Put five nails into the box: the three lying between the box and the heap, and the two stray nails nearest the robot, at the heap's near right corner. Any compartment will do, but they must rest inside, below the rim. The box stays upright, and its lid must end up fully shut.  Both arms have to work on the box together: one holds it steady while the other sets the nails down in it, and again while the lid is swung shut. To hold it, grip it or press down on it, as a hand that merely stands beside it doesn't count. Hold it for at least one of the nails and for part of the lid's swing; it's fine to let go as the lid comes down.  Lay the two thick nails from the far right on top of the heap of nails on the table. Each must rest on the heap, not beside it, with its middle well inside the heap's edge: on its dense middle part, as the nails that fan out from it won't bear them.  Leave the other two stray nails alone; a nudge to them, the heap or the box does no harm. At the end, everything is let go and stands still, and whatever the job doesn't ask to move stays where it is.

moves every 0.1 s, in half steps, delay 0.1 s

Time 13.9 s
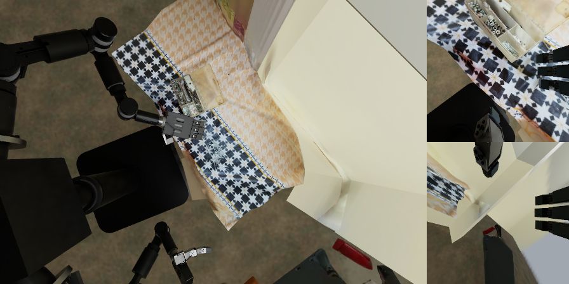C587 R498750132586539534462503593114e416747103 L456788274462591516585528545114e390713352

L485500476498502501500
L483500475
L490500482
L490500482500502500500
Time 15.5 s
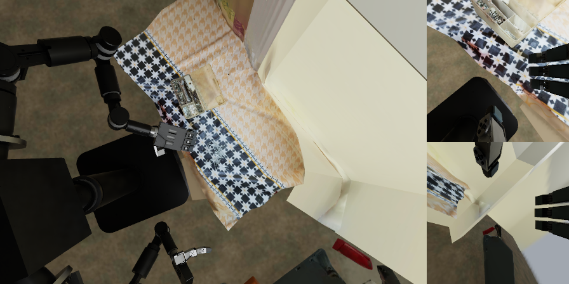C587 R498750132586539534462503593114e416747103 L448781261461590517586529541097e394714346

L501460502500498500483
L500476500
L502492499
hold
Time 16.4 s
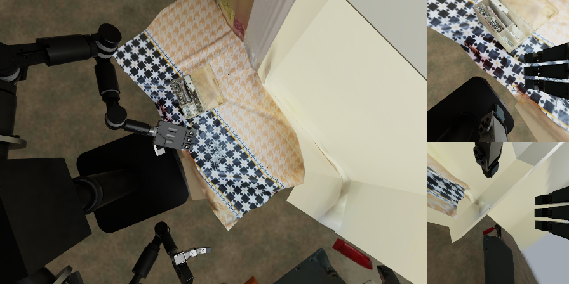C587 R498750132586539534462503593114e416747103 L451776262463592515585527545081e395713345

L537536500498478486500e486538459
L536536498498476483500e483542454
L531534496497476479500e479544449
L526528493496480477500e475542450
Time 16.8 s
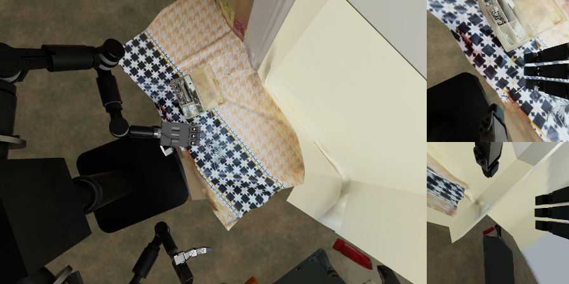C587 R498750132586539534462503593114e416747103 L460785262474596505577518561081e391722335

L518520490496482477500e472538453
L512510487496486477500e473534454
L505506485497490481500e475526463
L502504487498494486500e481520472
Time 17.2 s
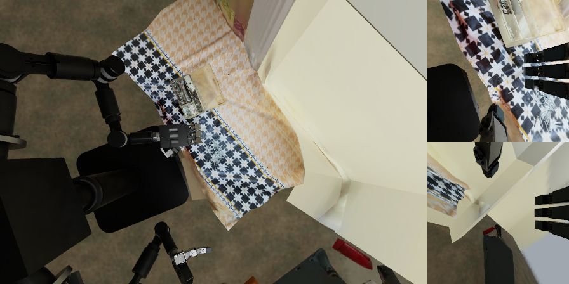C587 R498750132586539534462503593114e416747103 L463788260488599500572509568081e387729327

L501500492498498491500e488512484
Le496504495
hold
hold
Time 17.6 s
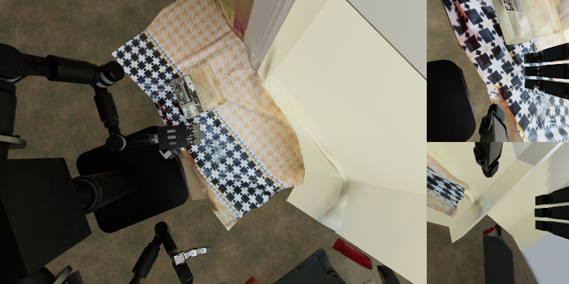C587 R498750132586539534462503593114e416747103 L463788259493600499572506570081e384731324

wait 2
L492510497
L485518495502504499500
L482520495
L488516495500504500500
L489518496
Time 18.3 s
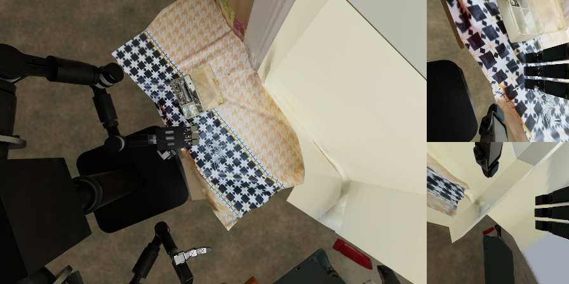C587 R498750132586539534462503593114e416747103 L460791258493600499573505568081e382732323

L490524498
L492526499
L496514501
L497504500
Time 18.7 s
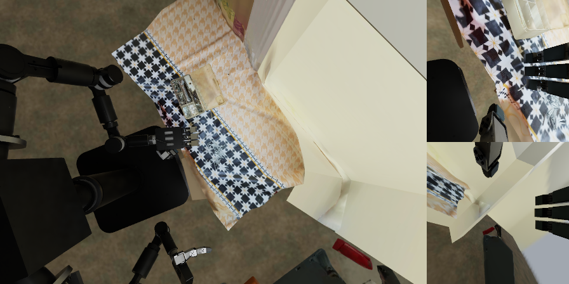C587 R498750132586539534462503593114e416747103 L459795258494600499573505568081e381733322

L488502492
L480502486
L477502483
L477502483
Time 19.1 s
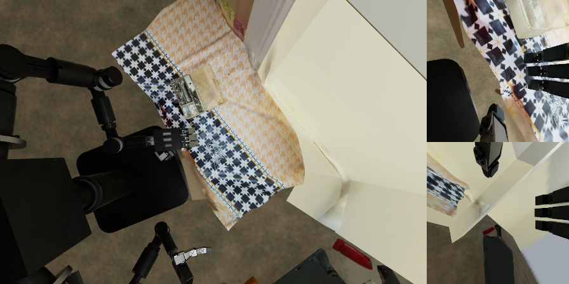C587 R498750132586539534462503593114e416747103 L456795256494600500573504568081e380734321

L485502489
L491502492
L489500494
L490500495
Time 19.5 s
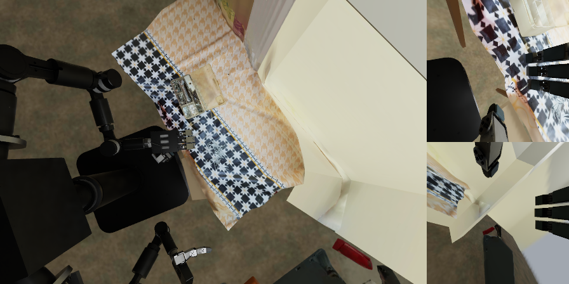C587 R498750132586539534462503593114e416747103 L453795254494600499573505568081e379735319

L493502495
L500496497
L504490502
L505478503
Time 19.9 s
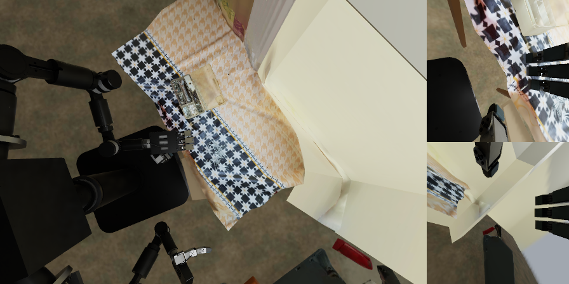C587 R498750132586539534462503593114e416747103 L452795253493600499573505568081e378735319

L508468503
L518466503499500498491
L527468503499500498491
L517482501
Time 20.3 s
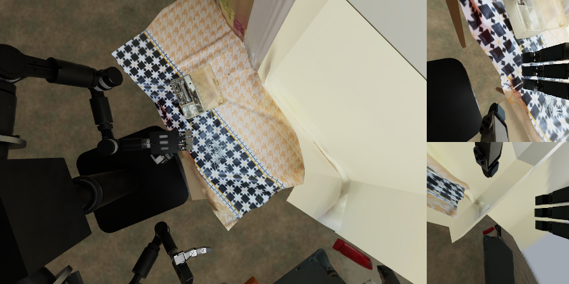C587 R498750132586539534462503593114e416747103 L454789253494600499574505567071e381734321

L506494500
hold
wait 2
L508508503500500494495
L517516507502500490495
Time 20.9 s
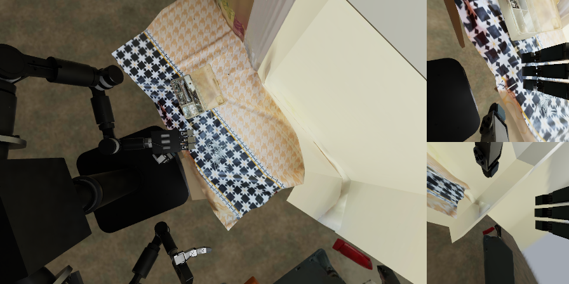C587 R498750132586539534462503593114e416747103 L457787254495600498574505568068e382733321

L515516508504500489500
L514514507501500489500
L512512505501500492500
L512510505502500493495
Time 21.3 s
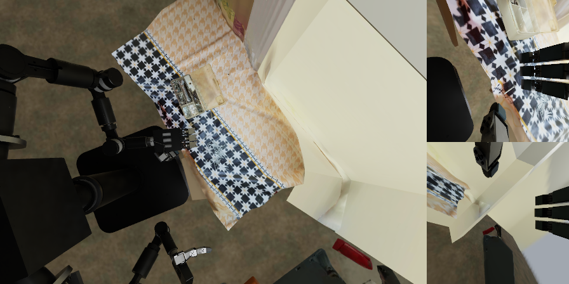C587 R498750132586539534462503593114e416747103 L460791256503600500573498568065e380734320

L511508504501500492495
L510508505501500492500
L508508503502500493500
L508508503
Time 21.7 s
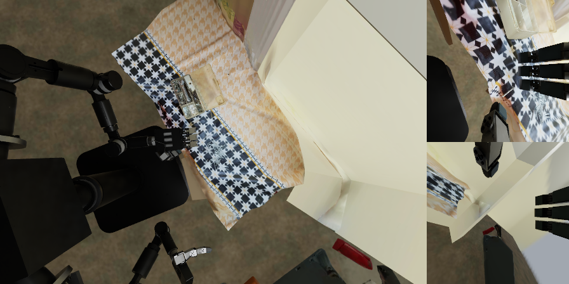C587 R498750132586539534462503593114e416747103 L463793257508600500573494568059e380735318

L508508503502500496500
L507506502500500494500
L506504500
L505504503500500497500
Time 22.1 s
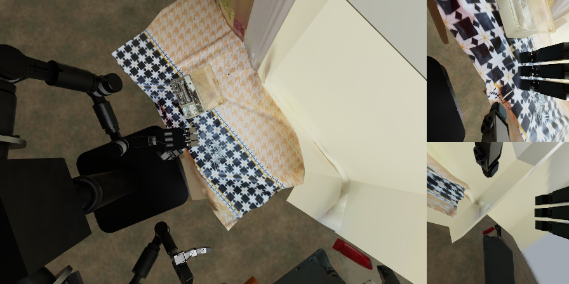C587 R498750132586539534462503593114e416747103 L464794257512599501573491568059e379735316

L505504503500500494500
L503502500
L500504500
L500506500
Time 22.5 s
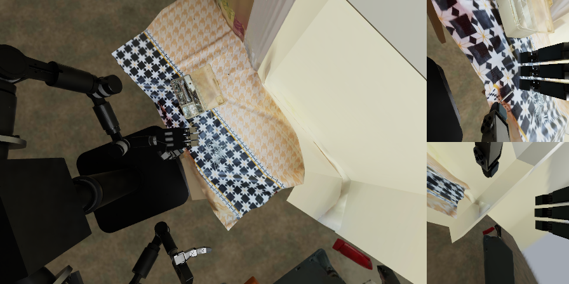C587 R498750132586539534462503593114e416747103 L465795258514599501573489568059e379735314

L500506500
hold
L500504500
L500504500
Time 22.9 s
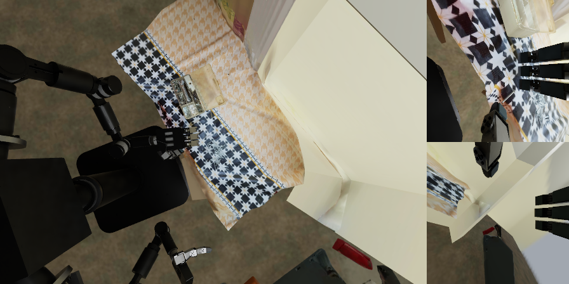C587 R498750132586539534462503593114e416747103 L465796258514599501573489568059e379735314

L498504501
L500504500
L500504500
L499506498
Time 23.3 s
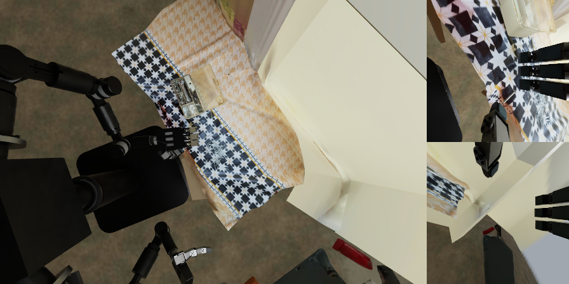C587 R498750132586539534462503593114e416747103 L465797258515599501573488568059e378736313

L500506500
L500506500
L499504498
hold
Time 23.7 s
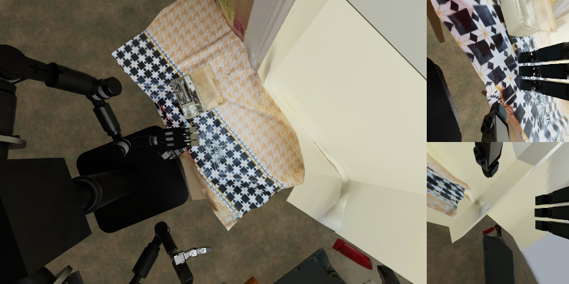C587 R498750132586539534462503593114e416747103 L465798258515599501572488568059e378736313

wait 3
L502490499500500503500
L503480497498500504500
L500490497
L501502502
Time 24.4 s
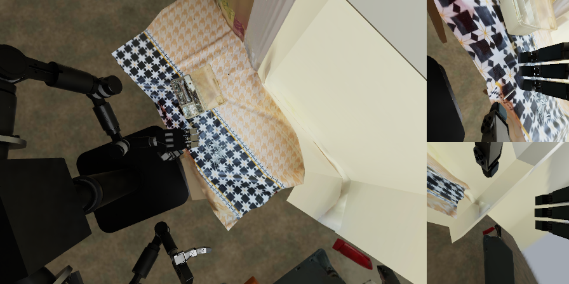C587 R498750132586539534462503593114e416747103 L465796256513599500573490567059e379735314

L500506500
L499504498
L498504501
L500504500
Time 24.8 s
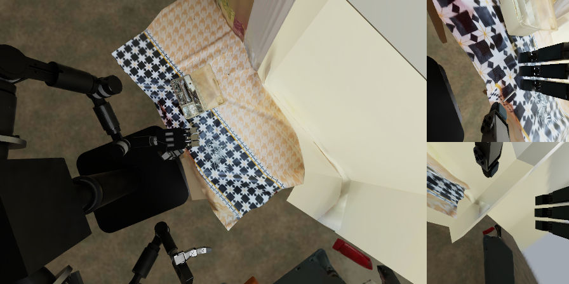C587 R498750132586539534462503593114e416747103 L465797257513599501573490568059e379735314

L500504500
L499504498
L499504498
hold
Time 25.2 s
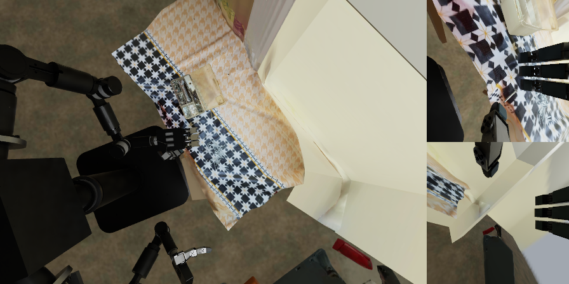C587 R498750132586539534462503593114e416747103 L465797257513599501573490568059e379735313

hold
hold
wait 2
L500502500500500500480
L500502500500500500480
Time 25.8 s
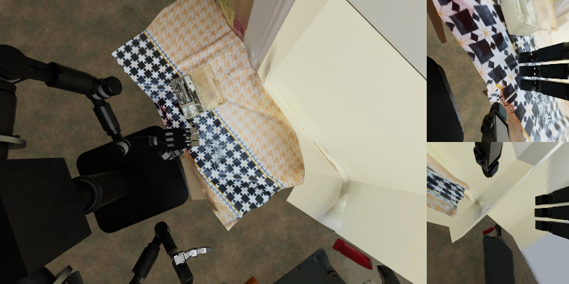C587 R498750132586539534462503593114e416747103 L465798257513599501573490568038e378736313

hold
hold
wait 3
L500494500
L500488500
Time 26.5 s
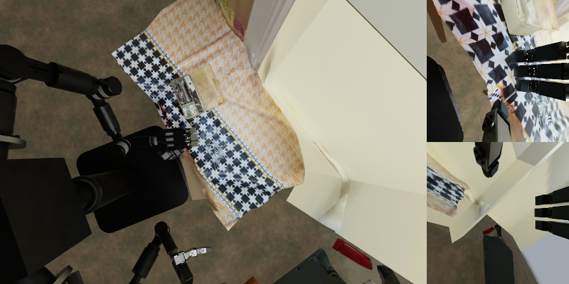C587 R498750132586539534462503593114e416747103 L465798257513599501573490568038e379735314

L515472514
L529458527
L521472518
L508490506
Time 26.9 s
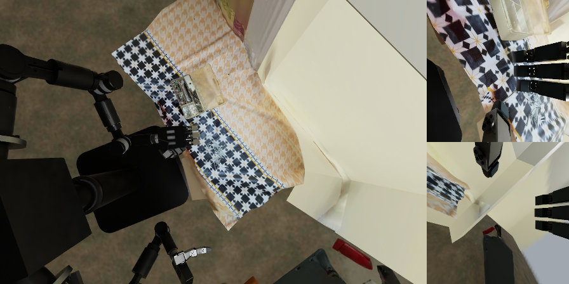C587 R498750132586539534462503593114e416747103 L469791261513599500573490568038e381734318

L501496502
hold
hold
hold
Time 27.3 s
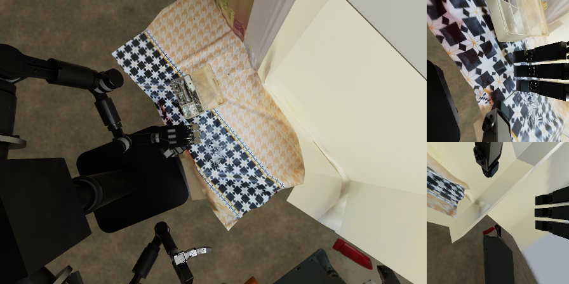C587 R498750132586539534462503593114e416747103 L469791260513599500573490568038e382733320

L506496500499502498500e501498502
L518482503499506490500e506494510
L532464503501512483500e513490518
L544446504501518477500e519484528
L551434503502524472500e526476536
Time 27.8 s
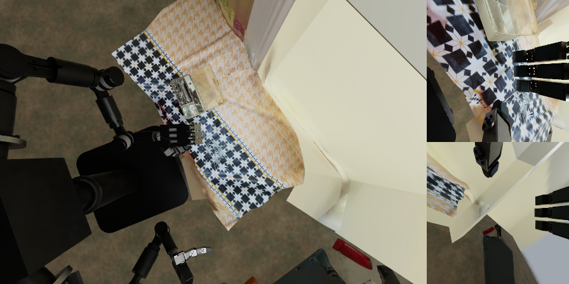C587 R498750132586539534462503593114e416747103 L473785260521598498576485563038e384732322

L549426502505530469500e530470540
L541424498508538466500e529466549
L531428496510544469500e529460551
L518438500517546474500e529452557
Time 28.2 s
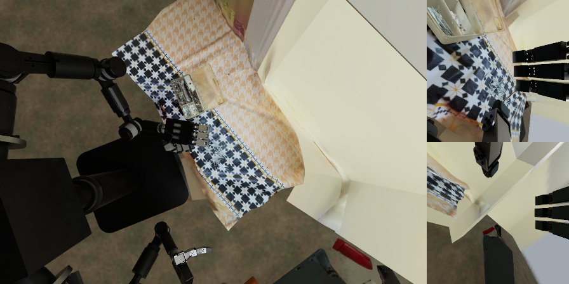C587 R498750132586539534462503593114e416747103 L482770259542590492584465541038e389725332

L504454505520548480500e526448560
L491474514525550486500e523444560
L481494527532548494500e519442561
L475514544534544499500e512442559
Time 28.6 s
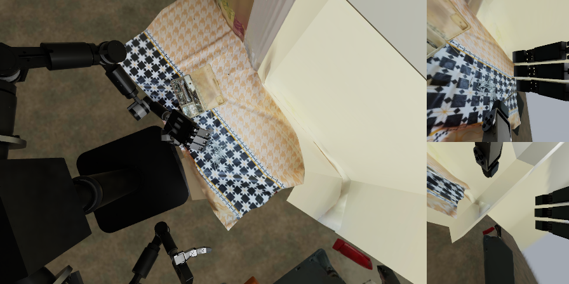C587 R498750132586539534462503593114e416747103 L482762260549586488587451502038e395714344

L472528562537538505500e508442554
L470538577539532511500e504442553
L469544589539526514500e500444548
L470544596537520515500e496450541
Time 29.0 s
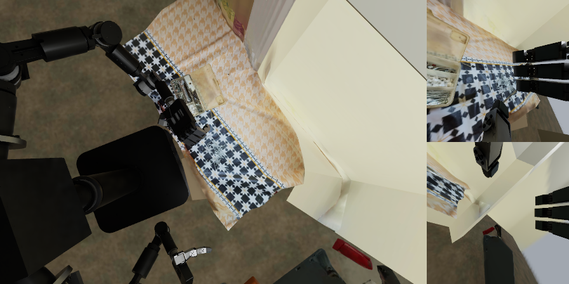C587 R498750132586539534462503593114e416747103 L474769274540591499586462465038e396702356

L472540599534514515500e493456538
L477534595530510513500e492462531
L481526581523506511500e493470525
L488518562518502508500e493478519
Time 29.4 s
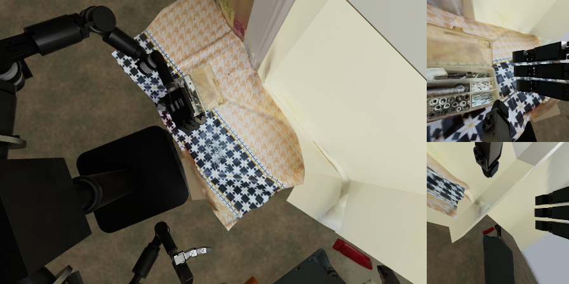C587 R498750132586539534462503593114e416747103 L468777294530594517585482450038e395693363

L491512535511500506500e495488510
L496504511e498496504
hold
hold
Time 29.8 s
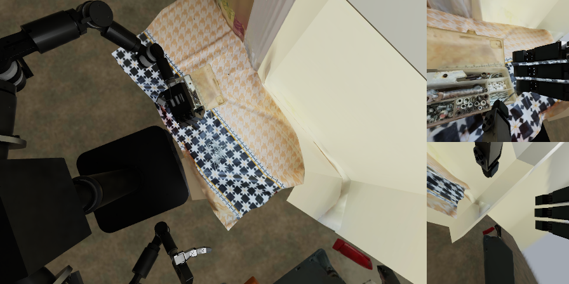C587 R498750132586539534462503593114e416747103 L467780301527593524585489448038e394690365

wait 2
L500508500
L500516500499502498500
L500518500
L499512498
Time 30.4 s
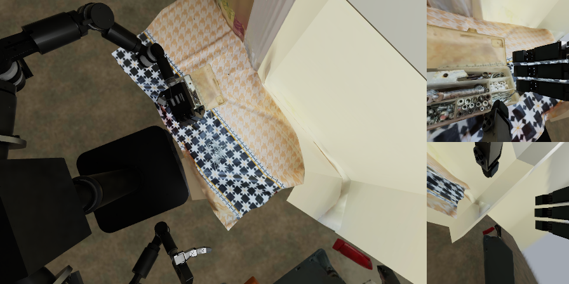C587 R498750132586539534462503593114e416747103 L467782302527593524585489448038e394692365

L499510498
L500512500
L500506500500500500527
L499500498500500500527
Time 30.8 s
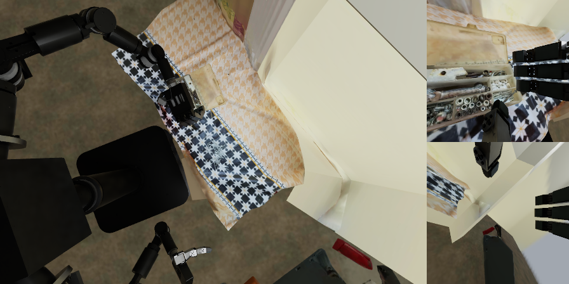C587 R498750132586539534462503593114e416747103 L467784302527593524584489448048e395694363

L500498500500500500506
L502498499
L500478500
L500458500
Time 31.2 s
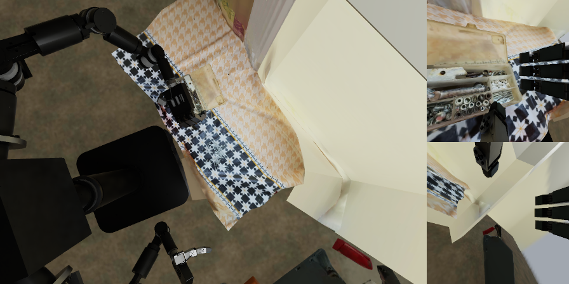C587 R498750132586539534462503593114e416747103 L466782301527593524584489447064e395693364

L501468502
L501484502
L500496500
hold
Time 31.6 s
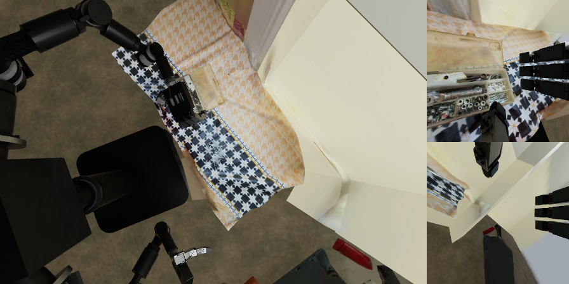C587 R498750132586539534462503593114e416747103 L467777301528593523584488448064e394689366

hold
hold
L500492500500500500526
L500484500500500500526
L501482502500500500532
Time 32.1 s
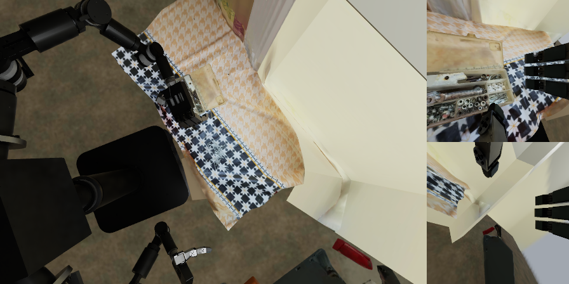C587 R498750132586539534462503593114e416747103 L467776301528593523584488448087e394688367

L501482502500500500525
L500490500500500500506
hold
hold
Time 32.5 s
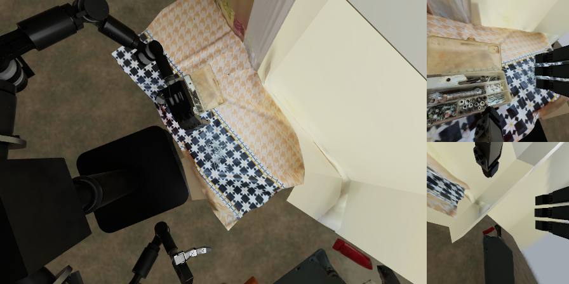C587 R498750132586539534462503593114e416747103 L467774301528593523584488448114e393686368

hold
L503498497e500500500
L507490486495496497500e500502500
L512482474488492492500e497506500
L516474464482490492500e497510497
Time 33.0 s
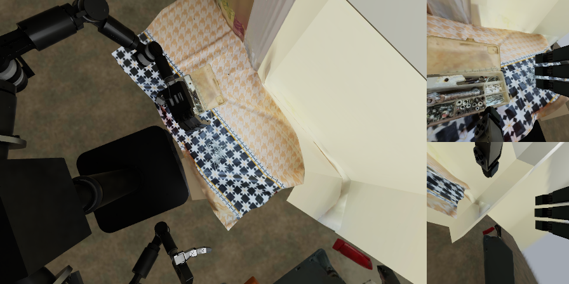C587 R498750132586539534462503593114e416747103 L468772299529593522585485450114e393687368

L520468459479486492500e499512496
L522466459476482491500e497514497
L522468462475478493500e496518495
L522470467475474496500e496518495
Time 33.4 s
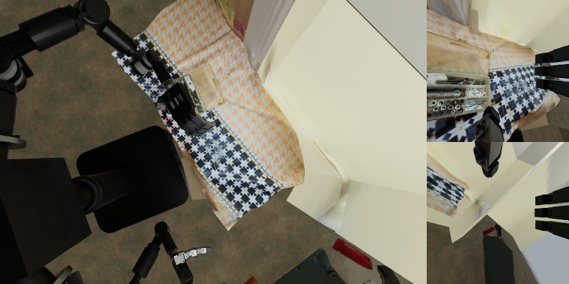C587 R498750132586539534462503593114e416747103 L473765291535593511589471463114e393689367

L521478476476470500500e496518495
L517488483480468502500e495518494
L509500489484470506500e493518495
L503510495485470510500e495518494
